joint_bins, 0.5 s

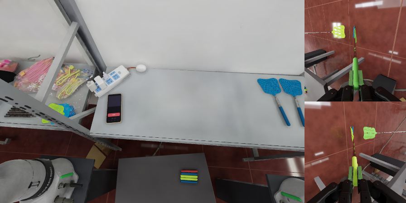R joints 146 76 17 -102 -112 124 79, -437 -242 -273, 1 67 -74, -2 74 67, 12. L joints -52 -77 -154 -110 8 157 -47, -434 498 -250, 3 -64 -77, -3 77 -64, 11. Camera 62 65 659, 43 6 -90, 8 -100 -3

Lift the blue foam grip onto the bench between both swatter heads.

127 128 128 127 127 128 128 0 126 127 129 128 123 128 131 0
